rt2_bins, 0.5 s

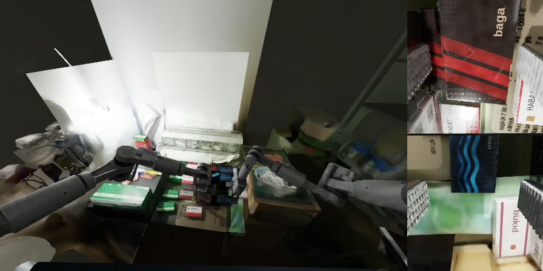R 466 -153 83, 8 12 -99, 99 -13 7, 70. L 469 9 50, 13 -1 -99, -99 9 -13, 68. Base. Camera 55 -2 804, 81 2 -58, 2 -100 0

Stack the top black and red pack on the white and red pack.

0 128 128 128 128 128 128 35 128 128 125 128 128 128 75 128 128 128
